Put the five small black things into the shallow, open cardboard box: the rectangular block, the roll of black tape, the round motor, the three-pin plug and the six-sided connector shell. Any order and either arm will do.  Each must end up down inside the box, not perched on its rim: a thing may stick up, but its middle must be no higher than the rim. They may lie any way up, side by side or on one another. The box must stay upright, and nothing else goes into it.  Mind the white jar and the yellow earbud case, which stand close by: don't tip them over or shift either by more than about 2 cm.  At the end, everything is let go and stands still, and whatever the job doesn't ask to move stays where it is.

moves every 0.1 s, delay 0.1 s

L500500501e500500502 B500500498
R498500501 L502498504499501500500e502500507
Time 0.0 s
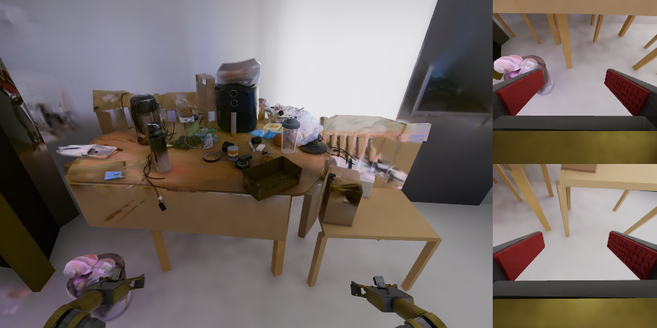C532 R611709373504569572600496498085e612648233 L396706377498567574600503500085e392648236 E500532

R498500501 L503496507497502501500e502499514
L505493511496503502500e503499521
L507490514495504502500e504498527
L510487515493505502500e504496533
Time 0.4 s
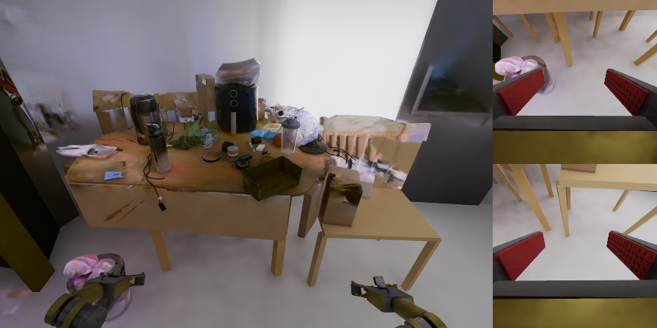C532 R611709373504569572600496498085e612648233 L396704380498571570600506496085e393647242 E500532

L514483515492508503500e504494538
L518479515492510503500e505491540
L522474514492512502500e505488543
L527468512491515502500e505484546
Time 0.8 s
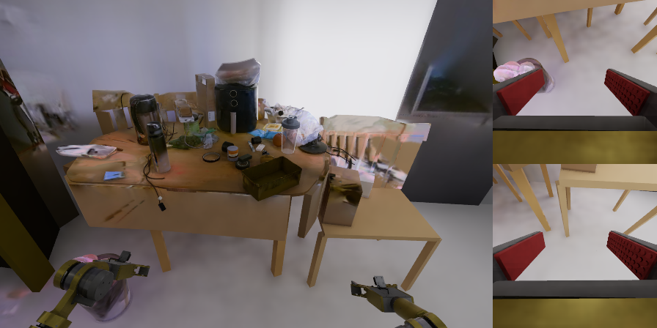C532 R611709373504569572600496498085e612648233 L401698384503580560598510483085e394644258 E500532

L530462508491518502500e506480548
L532456504491521502500e506477548
L533451499492524502500e506473547
L533446494493526502500e506470546
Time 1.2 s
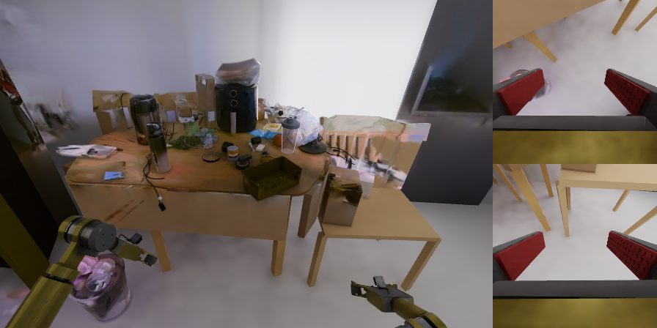C532 R611709373504569572600496498085e612648233 L413684384514589544588509453085e396636277 E500532

L531443488493527503500e506466544
L528439484494529503500e506463542
L523437480495530503500e506462538
L517438476496530504500e506461534
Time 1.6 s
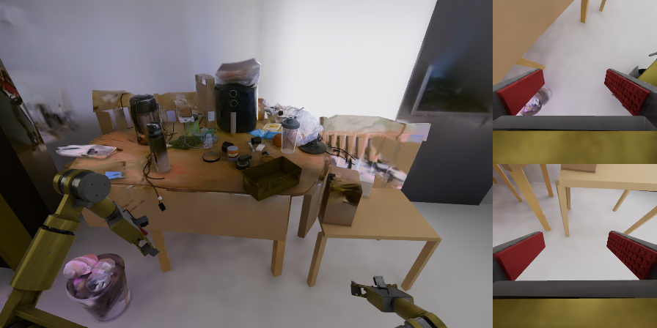C532 R611709373504569572600496498085e612648233 L424661377524594524560505420085e398622294 E500532

L512440473497529504500e506461530
L506442472498529505500e505462526
L501446473498527505500e505463523
L498451474499525504500e505465519
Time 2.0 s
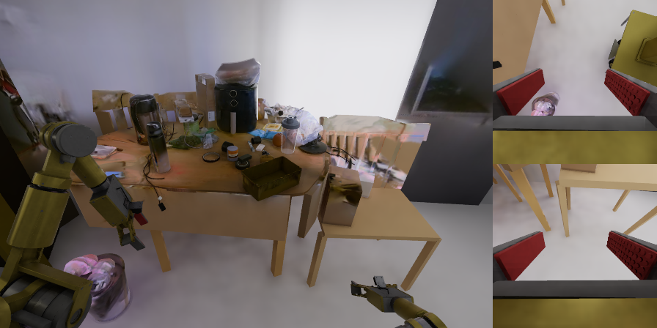C532 R611709373504569572600496498085e612648233 L427637364524597508521502402085e400607306 E500532

L496456476499522504500e504469515
L494462480499519504500e504472512
L494470485500516504500e503477509
L496478489500511503500e503484506
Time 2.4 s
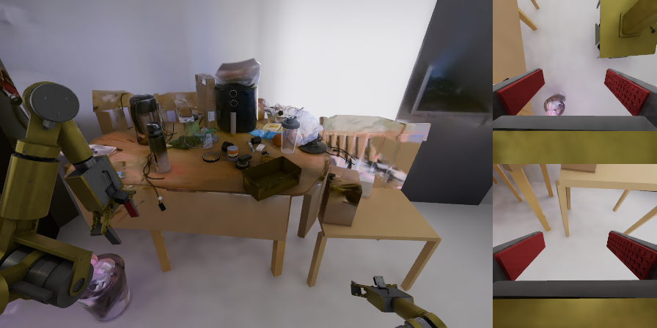C532 R611709373504569572600496498085e612648233 L424621354519598498489500401085e401595312 E500532

L498487494500506501500e502490503
L501494498e502496501
L502498499
L502499500
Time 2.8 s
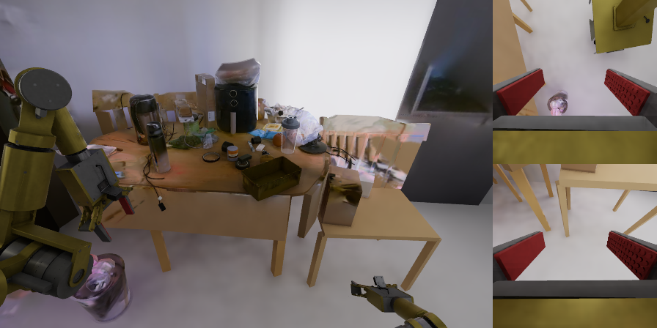C532 R611709373504569572600496498085e612648233 L423616352517599497482500402085e401591314 E500532

L502499500
L502499500
L502499500
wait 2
B505502495
B509504490
B514506486
B517507484
B518508483
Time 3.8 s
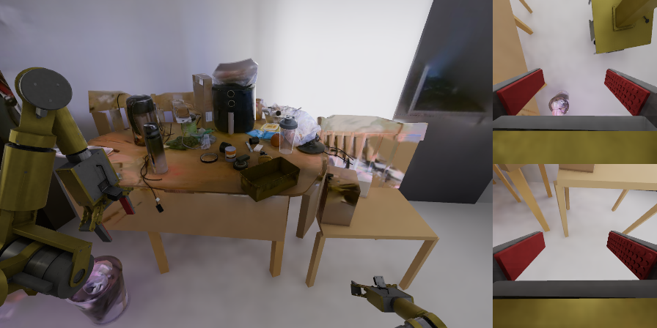C531 R608706378504569572600496498085e609645237 L420613356517599497481500402085e399588318 E500532

B518508482
B517508482
B517508482
B517508482
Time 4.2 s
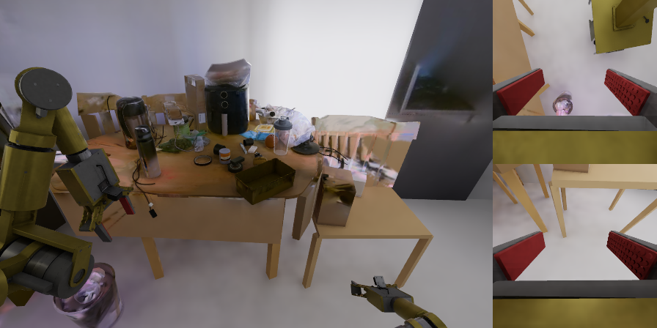C532 R610709376505569572600496497085e609649236 L422617357517599496480500402085e400592319 E500532

B517508482
B518508482
B518508482
B518508482
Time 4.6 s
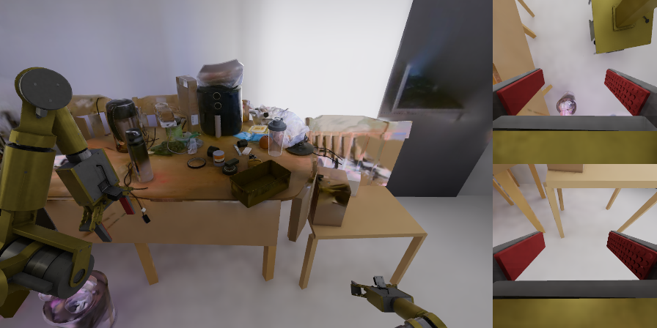C531 R608705379505569572600496497085e606644239 L419612360517599496480500402085e397587322 E500532

B518508481
B517508481
B517508481
B517508482
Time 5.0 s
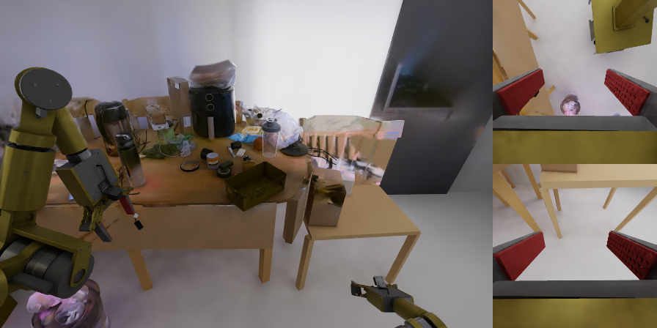C531 R610705379504569572600496498085e609645239 L421613358517599496481500402085e400588320 E500532

B517508482
B518508482
B518508482
B518508482
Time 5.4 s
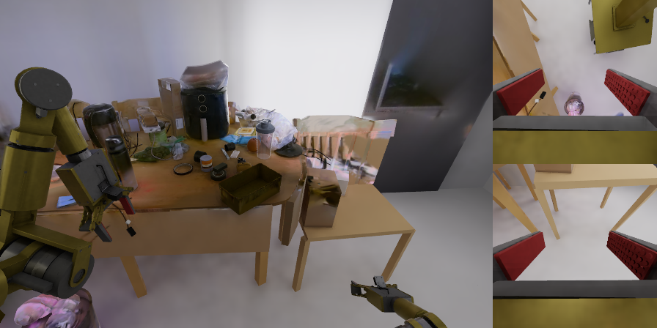C531 R609706379504569572600496499085e610645239 L421613357517599497482500402085e400588319 E500532

B518508482
B517508482
B517508482
B517508482
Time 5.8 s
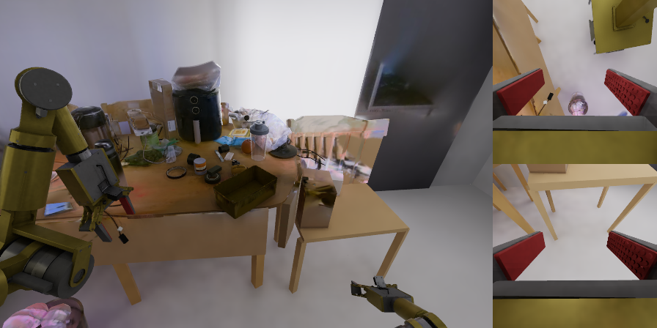C532 R609708376504569572600496498085e609647236 L421615356517599496481500402085e399590318 E500532

B517508481
B517508481
B517508482
B518508482
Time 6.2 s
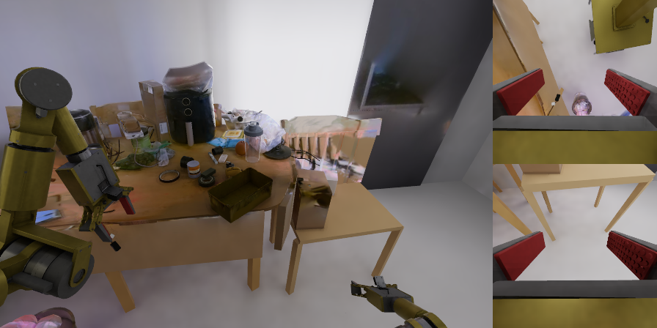C532 R606705380505569572600496496085e604645240 L418613362517599496479500402085e395588325 E500532

B518508482
B518508482
B517509482
B517509482
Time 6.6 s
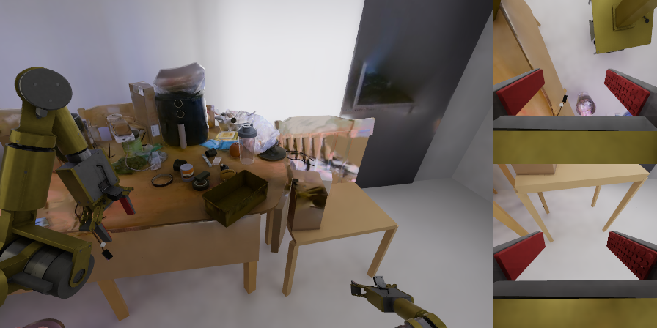C532 R609708378504569572600496498085e608647238 L421615357517599496481500402085e399590319 E500532

B517509481
B517508481
B518508481
B517508482
